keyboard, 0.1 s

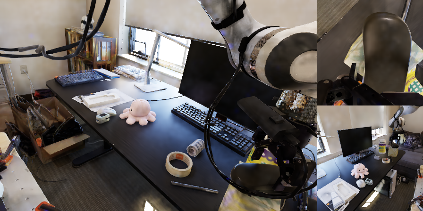R 300 303 305, -2 100 0, -4 0 100, 88. Camera 474, 6 44 89, 99 -13 0

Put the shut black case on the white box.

> f2 x1
